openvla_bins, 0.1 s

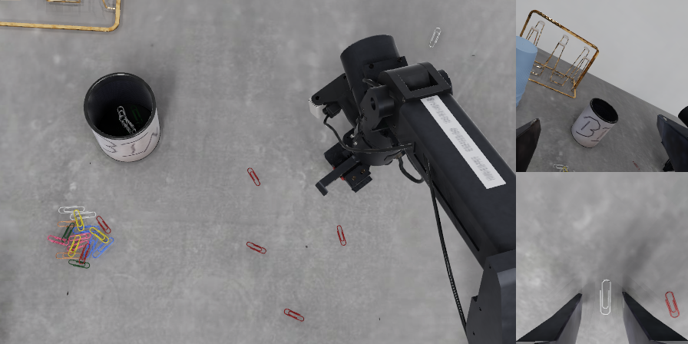R 136 -9 902, -5 27 96, 79 -58 21, 30. L -298 103 624, 24 -90 37, 85 1 -53, 88. Camera 868, 6 -27 -96

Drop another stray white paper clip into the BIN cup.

127 128 129 128 128 128 91 128 128 128 128 128 128 255
